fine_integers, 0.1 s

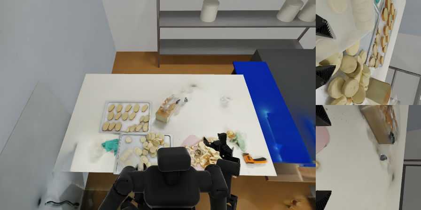R 373 -325 199, 79 23 -57, 28 -96 -1, 108. L 175 210 34, 96 5 -26, 12 -97 23, 50. Camera -116 47 1403, 53 3 -85, 2 -100 -2
37294,-32540,19911,-26443,-3666,-13837,10800,17530,20984,3388,23795,3572,18355,4986

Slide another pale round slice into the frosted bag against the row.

37294,-32540,19910,-26443,-3666,-13837,10800,18060,21961,3667,24279,3696,18832,4772
